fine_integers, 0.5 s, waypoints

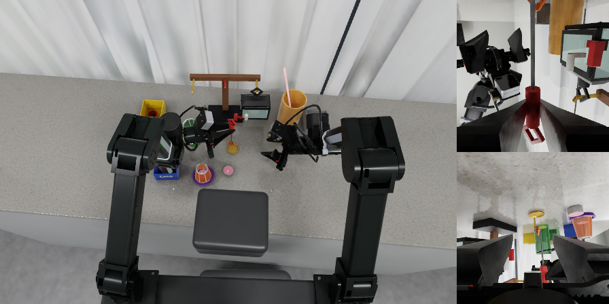R 428 -104 79, 26 75 -61, -92 38 7, 55. L 453 16 147, 22 -98 0, 98 22 0, 15. Camera -17 17 920, 45 1 -89, 2 -100 0
42761,-10377,7883,-12611,19477,7025,5510,45275,1591,14696,10498,13086,-10454,1479

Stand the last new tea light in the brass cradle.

36560,-356,3995,-13500,15782,9004,5558,45303,1606,14718,10487,13088,-10438,0
